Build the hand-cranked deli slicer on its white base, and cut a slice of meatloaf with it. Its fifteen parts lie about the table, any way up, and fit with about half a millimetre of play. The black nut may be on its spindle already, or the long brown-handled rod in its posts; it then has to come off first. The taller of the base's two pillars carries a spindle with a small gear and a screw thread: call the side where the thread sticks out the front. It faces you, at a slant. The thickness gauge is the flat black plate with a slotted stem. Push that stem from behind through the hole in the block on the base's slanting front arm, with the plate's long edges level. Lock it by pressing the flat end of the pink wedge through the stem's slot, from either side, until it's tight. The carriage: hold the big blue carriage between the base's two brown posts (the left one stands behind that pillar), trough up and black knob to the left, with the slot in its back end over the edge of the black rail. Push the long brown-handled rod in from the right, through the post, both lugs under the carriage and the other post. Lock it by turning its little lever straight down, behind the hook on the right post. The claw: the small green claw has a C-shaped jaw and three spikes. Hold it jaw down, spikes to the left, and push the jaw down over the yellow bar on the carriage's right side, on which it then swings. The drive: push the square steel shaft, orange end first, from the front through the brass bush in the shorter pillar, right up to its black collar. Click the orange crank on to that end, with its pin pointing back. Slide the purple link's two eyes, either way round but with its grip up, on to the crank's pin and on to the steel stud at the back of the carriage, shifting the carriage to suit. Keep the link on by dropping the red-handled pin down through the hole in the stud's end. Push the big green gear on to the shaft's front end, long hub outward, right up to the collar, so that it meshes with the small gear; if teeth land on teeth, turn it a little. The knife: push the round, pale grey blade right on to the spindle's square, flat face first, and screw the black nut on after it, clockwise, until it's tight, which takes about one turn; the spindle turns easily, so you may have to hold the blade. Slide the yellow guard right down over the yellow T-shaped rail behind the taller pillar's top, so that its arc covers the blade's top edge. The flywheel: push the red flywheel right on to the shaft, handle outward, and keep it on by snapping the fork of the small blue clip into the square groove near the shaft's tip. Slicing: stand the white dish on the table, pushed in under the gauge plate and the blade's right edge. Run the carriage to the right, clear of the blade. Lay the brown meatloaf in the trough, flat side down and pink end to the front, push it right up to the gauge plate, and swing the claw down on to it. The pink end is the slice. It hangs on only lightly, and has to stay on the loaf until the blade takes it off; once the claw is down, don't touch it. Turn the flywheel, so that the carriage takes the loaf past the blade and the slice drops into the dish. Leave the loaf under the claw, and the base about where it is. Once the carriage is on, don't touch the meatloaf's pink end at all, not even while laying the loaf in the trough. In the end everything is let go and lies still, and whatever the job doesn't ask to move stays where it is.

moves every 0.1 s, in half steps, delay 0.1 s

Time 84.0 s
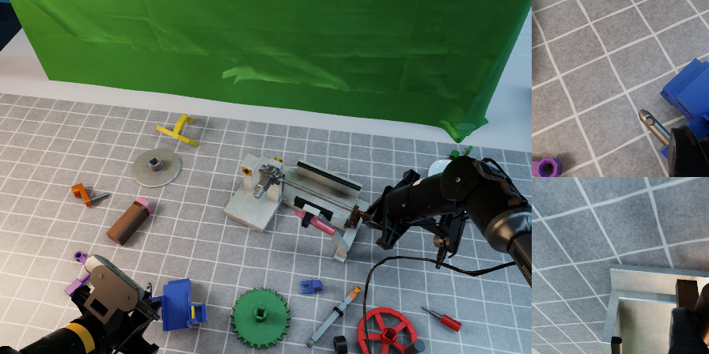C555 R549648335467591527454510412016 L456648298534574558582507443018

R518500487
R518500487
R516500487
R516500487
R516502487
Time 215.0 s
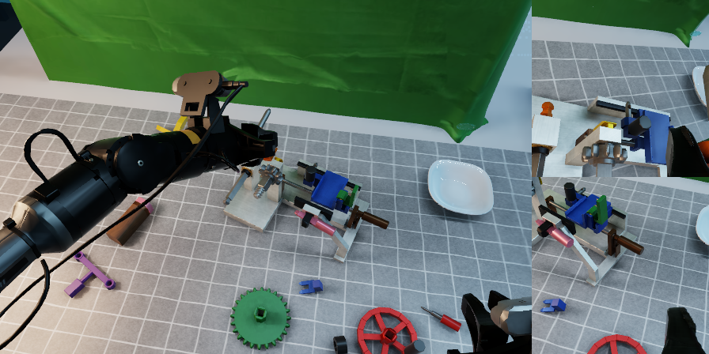C555 R563605286497554584599492509021 L502600347566548558574444463020

R501492508506500497500 L494442594458470420490
R501494508 L493468601464478433490
R501494508 L496492604472488446490
R501494508 L507542586486506478490
R501494508 L518578566499522504490
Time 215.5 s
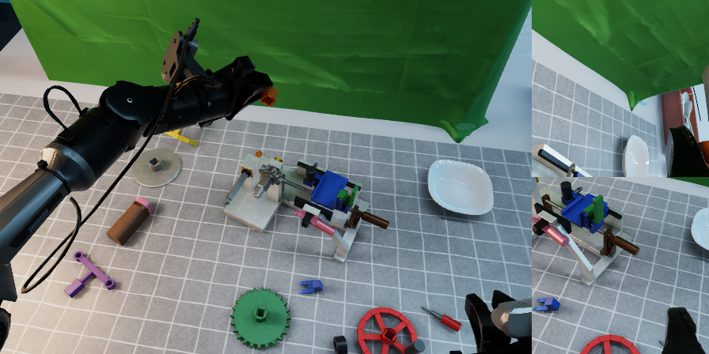C555 R563605286497554584599492508021 L500598368571534562549413491020

R499494508 L522602545508532521490
R501494508 L524608534511536529490
R501494508 L519610527513538526490
R501494508 L514610524515538526490
R499494508 L507600515514536524490
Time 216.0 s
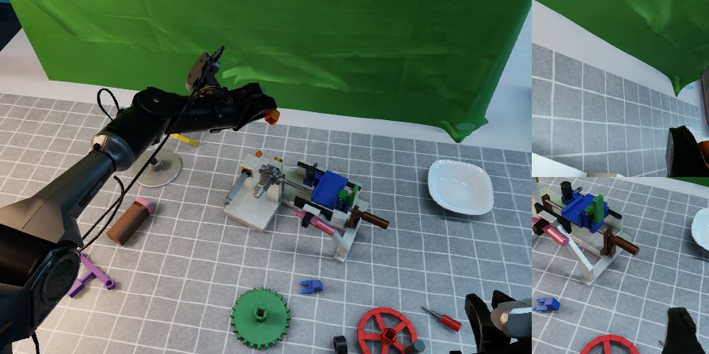C555 R563605286497554584599492509021 L503625379576544548558421480020

R499494508 L504590510514532520490
R501494508 L499556496511526514490
R501494508 L498530486510520508490
R501494508 L499502484509514505490
R499494508 L502490487506510501490
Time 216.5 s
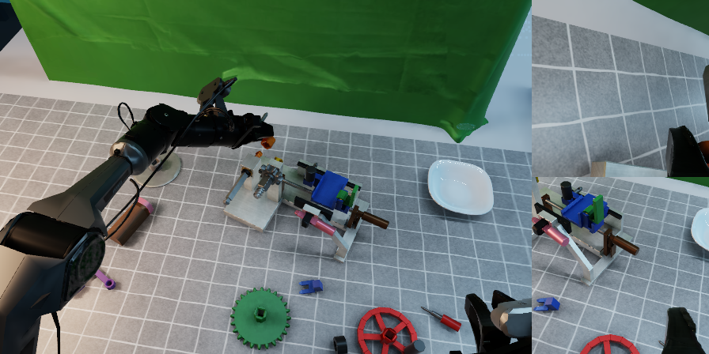C555 R563605286497554584599492509021 L502641381576551540564429469020

R499494508 L504482489504508497490
R501494506 L505478491504506497490
R501496506 L507478491504506497490
R501496506 L507478491503506495490
R501496506 L507478491503506495490
R501496504 L507478491504506497490
